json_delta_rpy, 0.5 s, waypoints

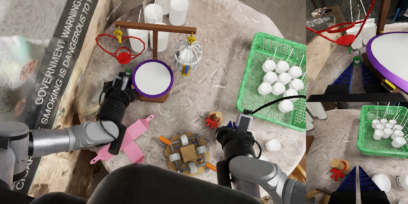R 415 -212 57, 77 4 -64, 6 -100 0, 11. L 489 209 63, 95 3 -31, -2 -99 -15, 25. Camera 138 7 914, 30 9 -95, 27 -96 0

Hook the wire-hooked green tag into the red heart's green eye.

{"right": {"position": {"x": 0.0, "y": -0.1, "z": 0.1}, "grip": 0.10}, "left": {"position": {"x": 16.2, "y": 0.4, "z": -7.0}, "rotation": {"roll": 3.1, "pitch": -1.6, "yaw": -3.6}, "grip": 0.13}}
